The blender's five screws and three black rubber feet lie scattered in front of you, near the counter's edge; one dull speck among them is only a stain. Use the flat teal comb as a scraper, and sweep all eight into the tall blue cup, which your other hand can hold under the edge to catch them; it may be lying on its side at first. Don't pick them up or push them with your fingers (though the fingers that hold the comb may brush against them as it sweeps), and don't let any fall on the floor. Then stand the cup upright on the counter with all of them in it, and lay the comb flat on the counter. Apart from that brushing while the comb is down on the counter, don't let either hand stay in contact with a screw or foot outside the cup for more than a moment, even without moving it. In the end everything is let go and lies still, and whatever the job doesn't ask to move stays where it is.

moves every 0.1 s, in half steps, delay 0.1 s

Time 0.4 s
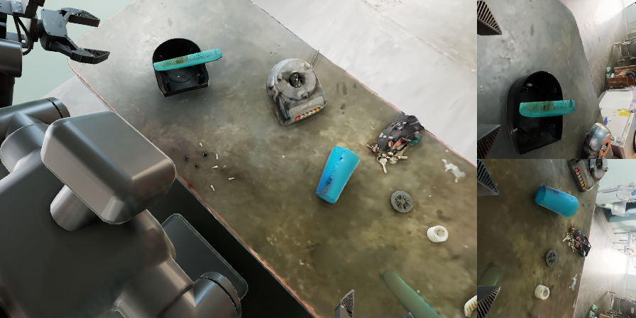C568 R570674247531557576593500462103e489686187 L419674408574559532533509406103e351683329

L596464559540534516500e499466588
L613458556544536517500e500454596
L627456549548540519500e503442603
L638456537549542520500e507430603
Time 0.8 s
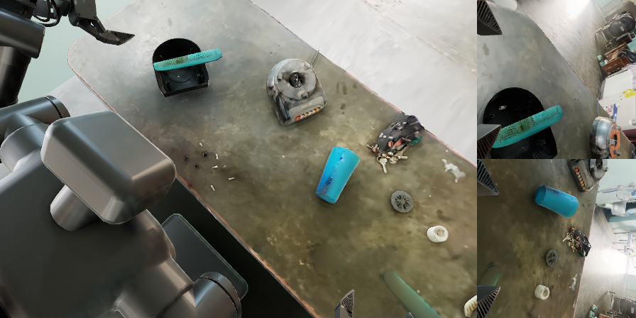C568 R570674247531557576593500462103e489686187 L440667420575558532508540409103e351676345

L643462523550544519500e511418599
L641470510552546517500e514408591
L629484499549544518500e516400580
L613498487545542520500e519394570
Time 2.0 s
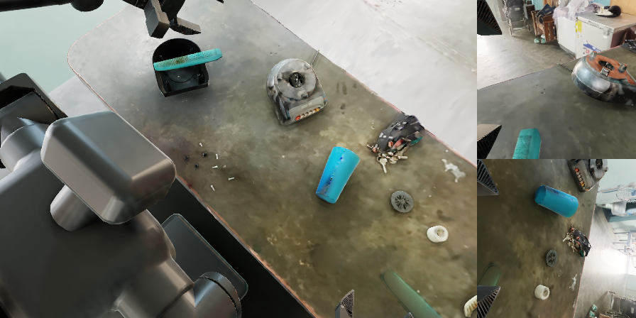C568 R570674247531557576593500462103e489686187 L489668418577562518440579486103e359622378

L488510506505504506500e504472498
L495502504e501488498
hold
hold
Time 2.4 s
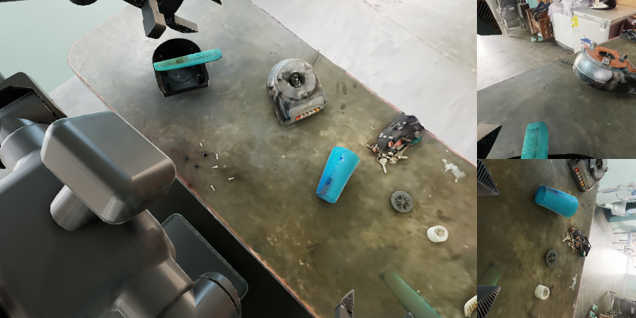C568 R570674247531557576593500462103e489686187 L488669419575563517437577491103e360616377

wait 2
L499498504503502500500e502496501
L498494520513506502500e509480501
L497492539527512507500e519458501
L499492546538522512500e535438503
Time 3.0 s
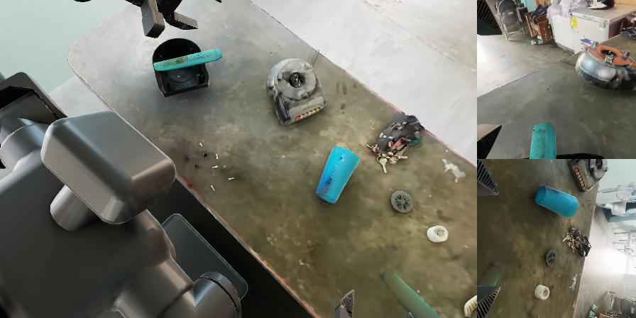C568 R570674247531557576593500462103e489686187 L488667422576563519436577499103e362613377

L501498543546532518500e551424504
L505508531547542527500e571416504
L506524512543554536500e594414506
L506540495537562544500e617422505
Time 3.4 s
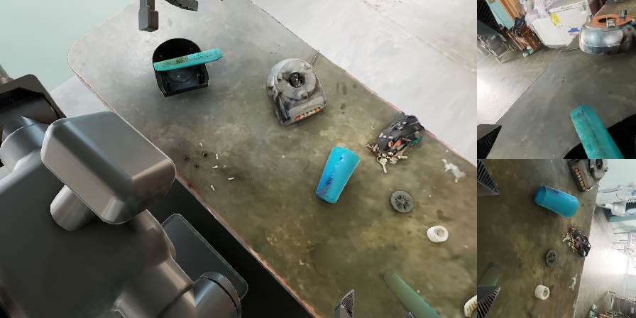C568 R570674247531557576593500462103e489686187 L489666428573566520433562541103e373599378

L500560480530564554500e636434502
L493570468521564560500e650452499
L485570462512560563500e659474493
L482566460506552563500e661494487
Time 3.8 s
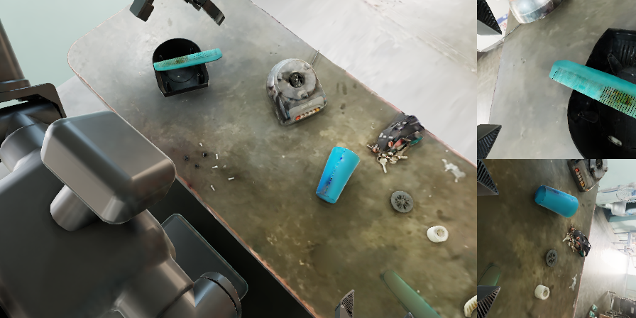C568 R570674247531557576593500462103e489686187 L487677423549587504446526580103e400586378

L486556458503544561500e654510480
L493544455501534557500e642524476
L499534457501526547500e622532474
L505526459499518536500e595532474
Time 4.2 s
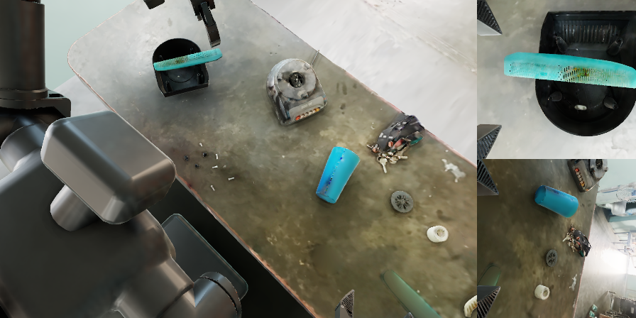C568 R570674247531557576593500462103e489686187 L483686415508600497466505594103e428588374

L505518469500512527500e570530478
L508512479500508514500e542520486
L505508489499502504500e516510494
hold
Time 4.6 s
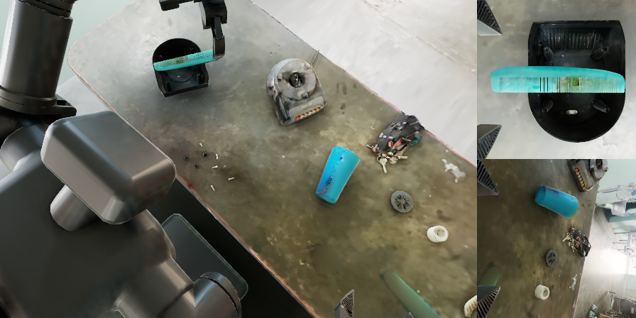C568 R570674247531557576593500462103e489686187 L484689410492600497473501596103e441592370

hold
hold
hold
R502500501e501498498
R503498507500498500500e508496496
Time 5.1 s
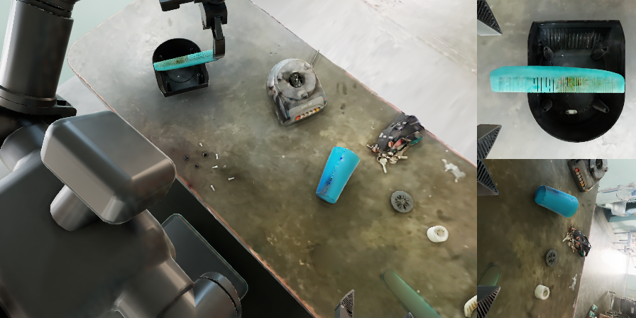C568 R570674247531557576593500462103e489686186 L484689410492600497472500596103e441592370

R505496513498494499500e516490492
R509496521498490499500e524484487
R512496528497488500500e530478482
R513496534497488500500e537472480
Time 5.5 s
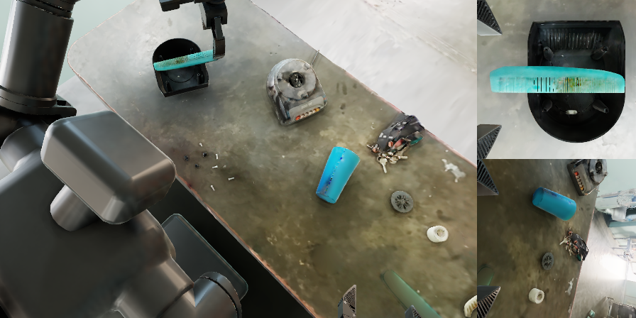C568 R571673251528557577594499467103e493683185 L484689410492600497472500596103e441592370

R513496541497486500500e541468480
R511496547496482502500e550462479
R509496553493482503500e557454479
R507498556493482503500e558448480
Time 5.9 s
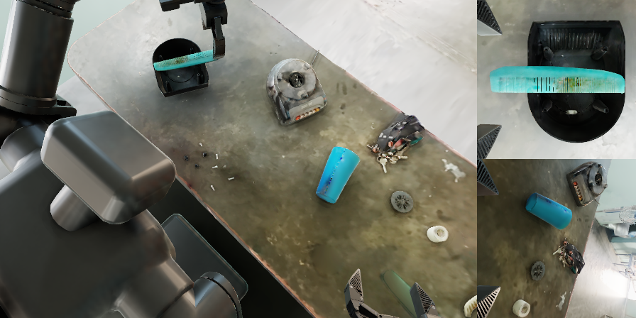C568 R574671260519558579597499477103e502676181 L484689410492600497472500596103e441592370

R501500560494480505500e560444484
R499502563493482507500e563438488
R495504565493482507500e566432493
R491506565491484509500e566426498
